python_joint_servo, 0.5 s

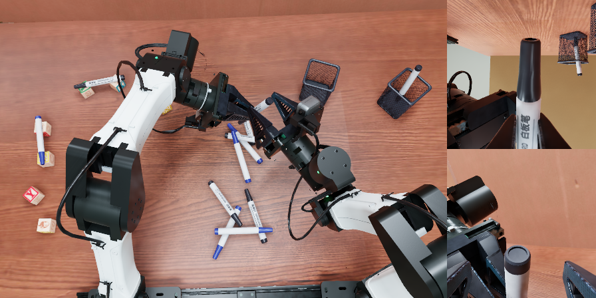R joints 27 97 25 79 -9 19, 367 -39 221, 81 57 12, 58 -76 -30, 65. L joints -15 120 96 -56 63 -103, 374 -9 186, -16 -88 -44, 99 -17 -1, 13. Camera 29 32 896, 35 2 -94, -3 -100 -3
right.servo_j([0.478, 1.686, 0.434, 1.376, -0.154, 0.331])
right.gripper.move(0.065)
left.servo_j([-0.268, 2.096, 1.684, -0.970, 1.099, -1.795])
left.gripper.move(0.013)

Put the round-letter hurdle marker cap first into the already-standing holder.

right.servo_j([0.476, 1.684, 0.439, 1.369, -0.155, 0.332])
right.gripper.move(0.023)
left.gripper.move(0.000)
